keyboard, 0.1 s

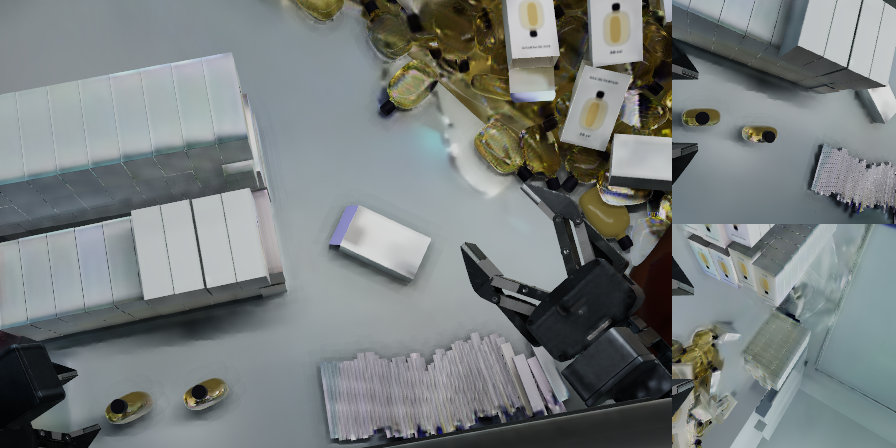R 140 650 166, -60 19 78, 65 -44 61, 63. L -242 747 17, 42 88 21, 45 0 -89, 48. Camera 902, 0 97 25, 100 0 0

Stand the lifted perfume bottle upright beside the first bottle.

esc
